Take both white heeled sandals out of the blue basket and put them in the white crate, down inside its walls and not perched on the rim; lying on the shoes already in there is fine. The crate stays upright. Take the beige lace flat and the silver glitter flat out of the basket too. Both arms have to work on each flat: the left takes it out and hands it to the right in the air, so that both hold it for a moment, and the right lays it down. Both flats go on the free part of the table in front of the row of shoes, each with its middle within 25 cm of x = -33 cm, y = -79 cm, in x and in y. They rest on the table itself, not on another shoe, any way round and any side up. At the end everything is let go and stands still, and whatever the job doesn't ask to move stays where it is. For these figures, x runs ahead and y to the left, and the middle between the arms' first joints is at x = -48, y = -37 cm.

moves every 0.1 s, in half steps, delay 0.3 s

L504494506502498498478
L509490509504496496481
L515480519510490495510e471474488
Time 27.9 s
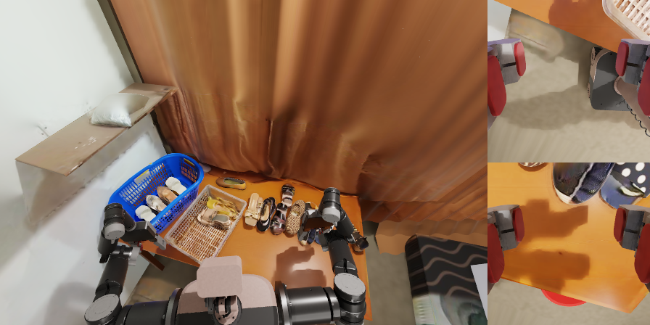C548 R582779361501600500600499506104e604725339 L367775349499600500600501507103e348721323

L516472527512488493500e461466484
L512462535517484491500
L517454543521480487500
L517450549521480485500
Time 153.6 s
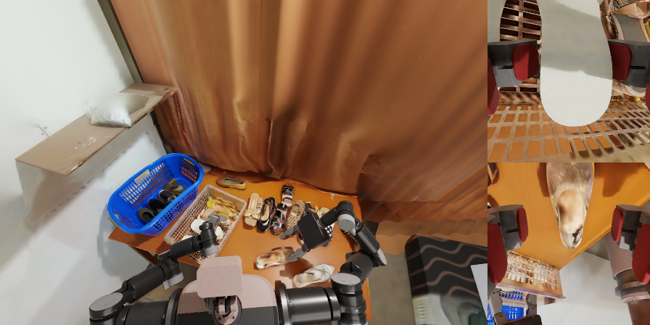C548 R548785348449586490520500402101e629730319 L444800381491593535539471587048e407736324

L502506500
L500506498e508508493
L500504498e508510493
L502506498
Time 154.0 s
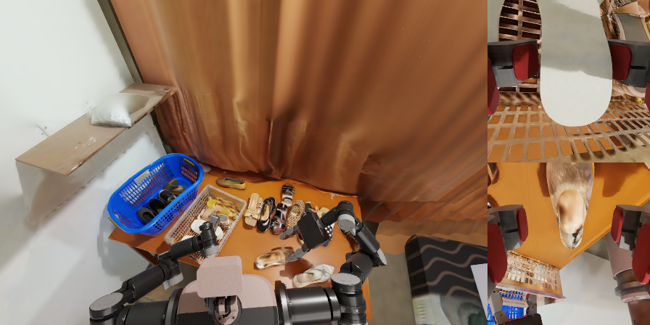C548 R548785348449586490520500402101e629730319 L444801381491593535540471587048e407737323

L500506500
L500506500
L500506500
L500504500
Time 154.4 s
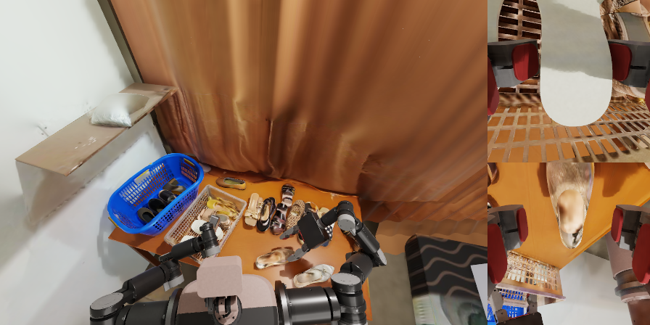C548 R548785348449586490520500402101e629730319 L444802381491593535540471587047e407738323

L500504500
L502506500
L500504500
hold
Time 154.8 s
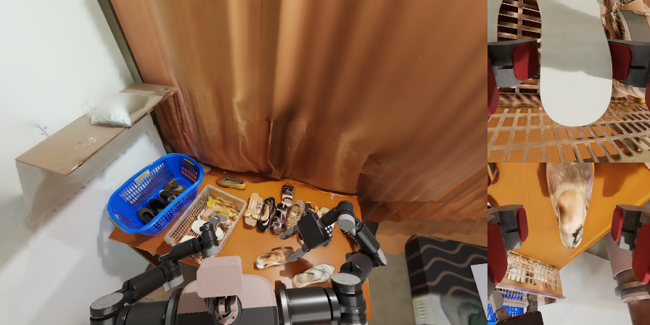C548 R548785348449586490520500402101e629730319 L444802381491593535539471587047e407739322

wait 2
L502500500500498500538
L502498500500498500538
L500498500500500500538
L500498500
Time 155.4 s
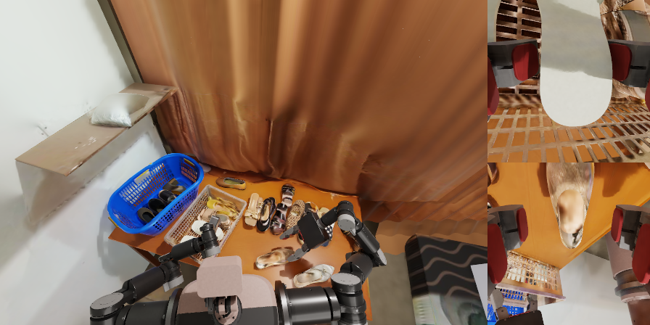C548 R548785348449586490520500402101e629730319 L444803381491593535539471587047e407739322

L500498498
L500498498
L502484498502500498500
L502470496
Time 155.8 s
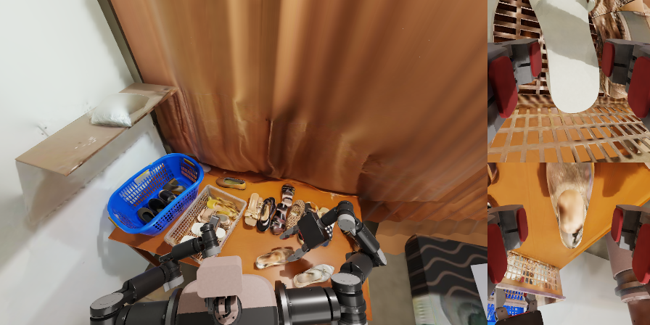C548 R548785348449586490520500402101e629730319 L444803381491593535539471587075e407739322

L506450496506500496500
L508434499510500495500
L514414507514500493500
L517396515517500491500
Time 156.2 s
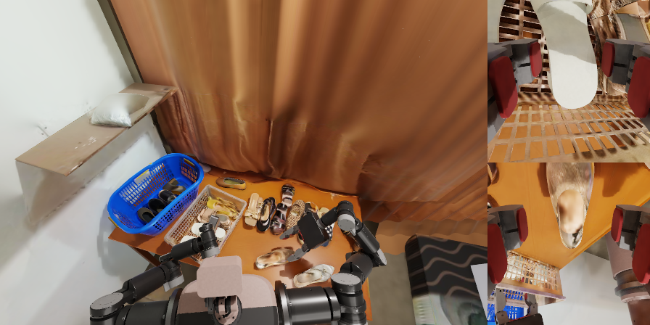C548 R548785348449586490520500402101e629730319 L444799380491593536539470587076e408738322

L519398519517500491500
L519408523517500491500
L513428519514500493500
L509446517510500495500e491474513
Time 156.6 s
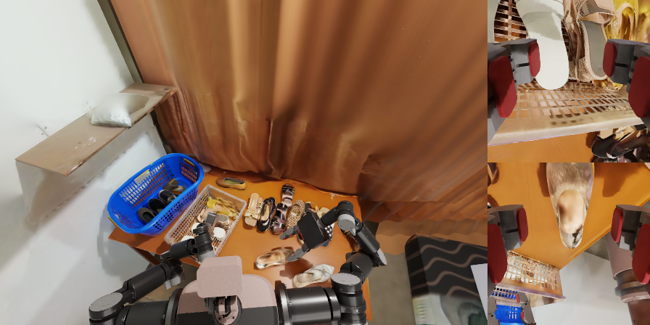C548 R548785348449586490520500402101e629730319 L447780382496589546537459583077e411733324

L505472508506500496500e489482511
L500492502
hold
hold
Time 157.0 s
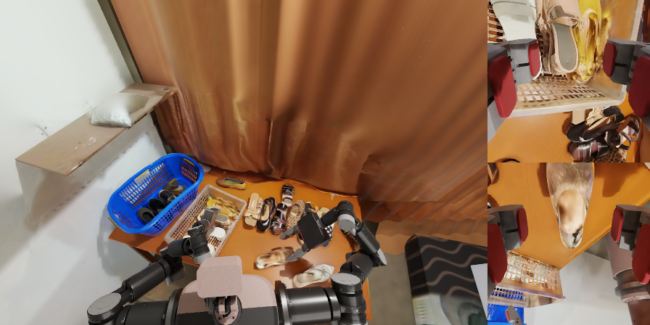C548 R548785348449586490520500402101e629730319 L449766386500584554535449579076e412727326

hold
hold
hold
hold
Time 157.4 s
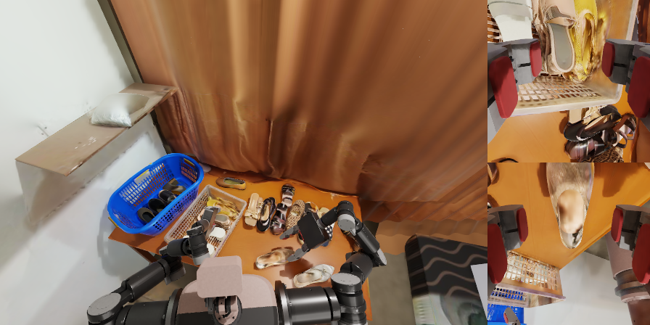C548 R548785348449586490520500402101e629730319 L450766386501584555534448578075e411726326

hold
hold
hold
hold
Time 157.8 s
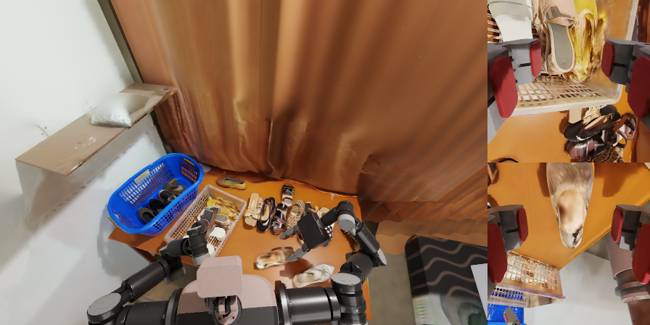C548 R548785348449586490520500402101e629730319 L450766386501584555534448578076e411726326

hold
hold
hold
hold
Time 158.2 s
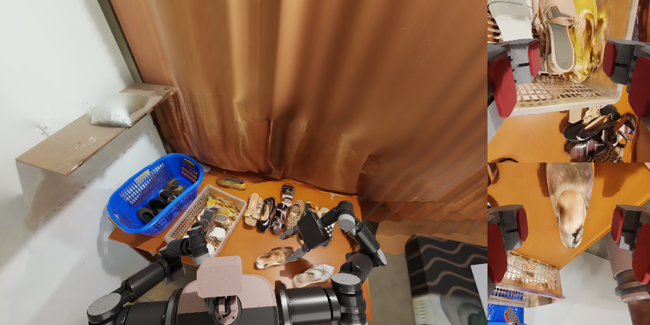C548 R548785348449586490520500402101e629730319 L450766386501584555534448578078e411726326

hold
hold
hold
hold
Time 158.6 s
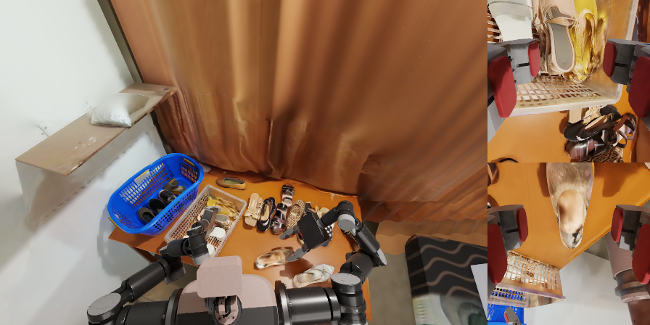C548 R548785348449586490520500402101e629730319 L450766386501584555534448578076e411726326

hold
hold
hold
hold
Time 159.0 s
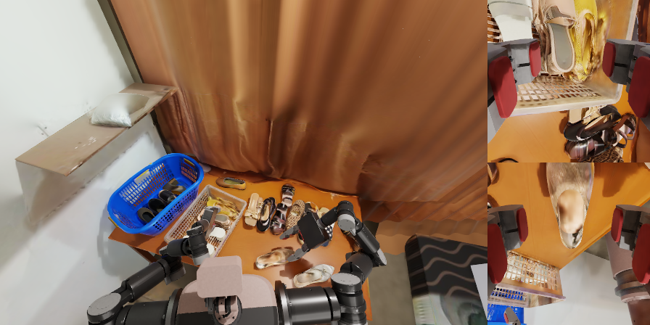C548 R548785348449586490520500402101e629730319 L450766386501584555534448578074e411726326

hold
hold
hold
hold
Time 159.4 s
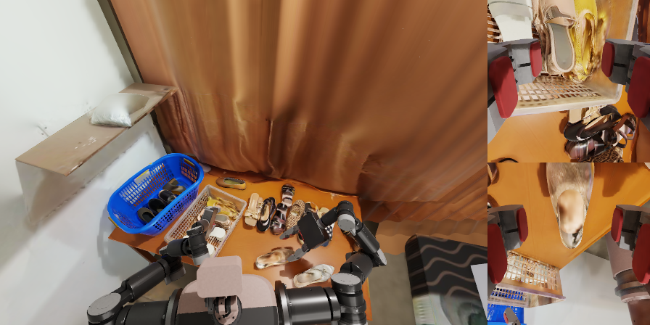C548 R548785348449586490520500402101e629730319 L450766386501584555534448578077e411726326

hold
hold
hold
hold
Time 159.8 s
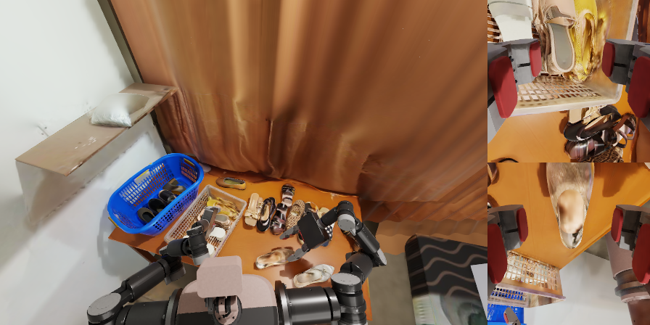C548 R548785348449586490520500402101e629730319 L450766386501584555534448578077e411726326

hold
hold
hold
hold
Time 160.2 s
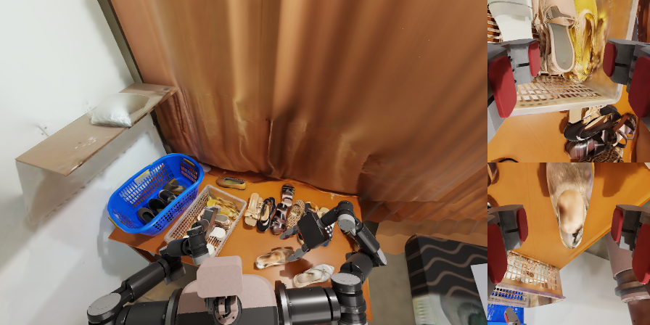C548 R548785348449586490520500402101e629730319 L450766386501584555534448578077e411726326

hold
hold
hold
hold
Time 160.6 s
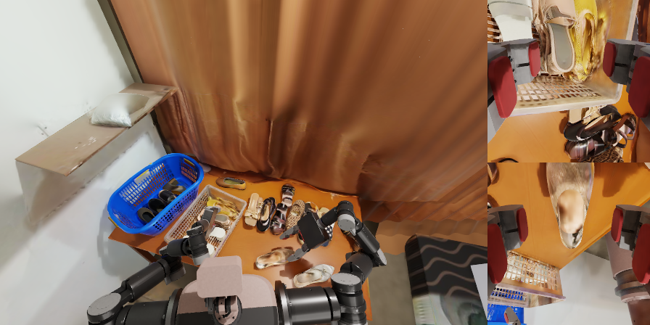C548 R548785348449586490520500402101e629730319 L450766386501584555534448578076e411726326

hold
hold
hold
hold
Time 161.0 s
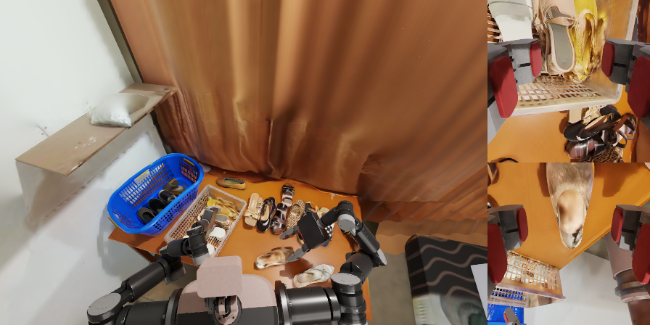C548 R548785348449586490520500402101e629730319 L450766386501584555534448578075e411726326

hold
hold
hold
hold
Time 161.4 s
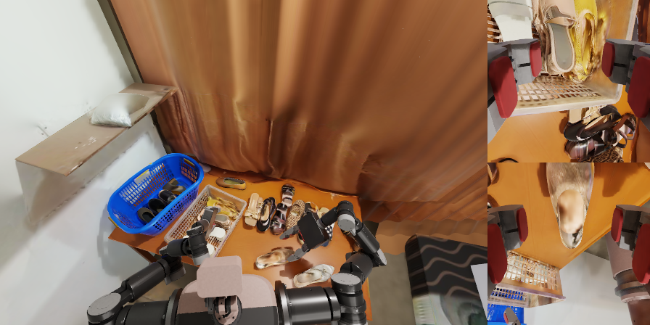C548 R548785348449586490520500402101e629730319 L450766386501584555534448578078e411726326

hold
hold
hold
hold
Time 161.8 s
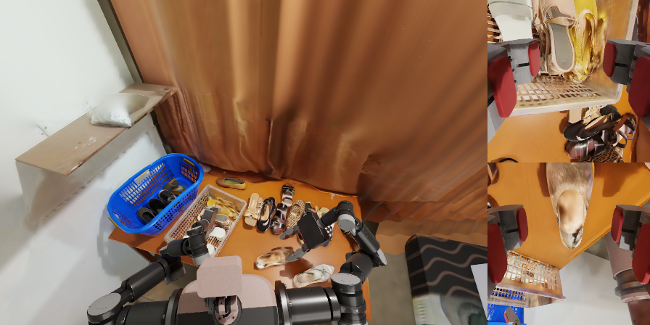C548 R548785348449586490520500402101e629730319 L450766386501584555534448578077e411726326

hold
hold
hold
hold
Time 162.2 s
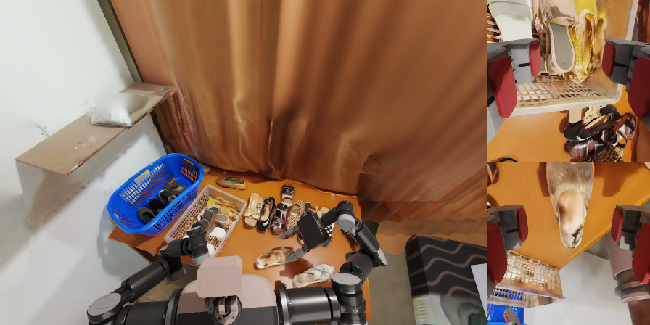C548 R548785348449586490520500402101e629730319 L450766386501584555534448578076e411726326

done
